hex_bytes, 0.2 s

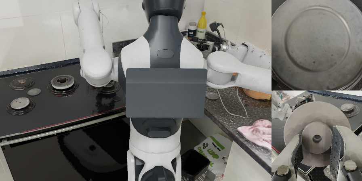R 277 541 1265, -93 -7 37, 35 19 92, 28. L -173 828 1371, 20 64 74, 96 4 -29, 94. Camera 856, 0 55 84, 100 0 0

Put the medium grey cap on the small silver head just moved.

800800800800800800FFF8047EE7FB8088067FC8E1
